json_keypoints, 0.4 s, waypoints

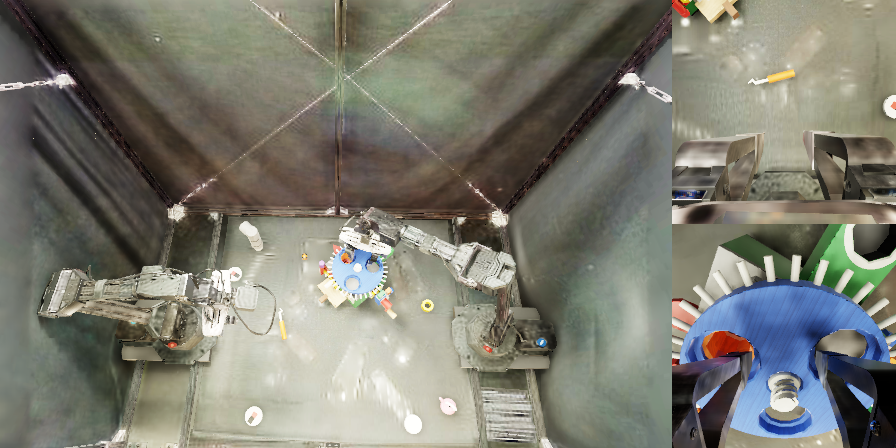R 207 -74 134, -17 6 -98, -33 -94 0, 47. L 2 255 275, 0 -29 -96, -100 0 0, 30. Camera -223 0 1250, 44 0 -90, 2 -100 1
{"right": {"points": [226.9, -81.8, 251.8, 217.8, -42.4, 133.9, 195.4, -106.0, 133.7]}, "left": {"points": [2.0, 289.4, 390.2, -22.8, 254.7, 275.2, 27.6, 254.8, 275.3]}}

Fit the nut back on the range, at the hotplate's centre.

{"right": {"points": [232.8, -83.9, 294.0, 223.6, -44.8, 176.1, 201.3, -108.4, 175.9]}, "left": {"points": [2.1, 289.5, 390.3, -22.5, 254.8, 275.4, 27.4, 254.9, 275.5]}}
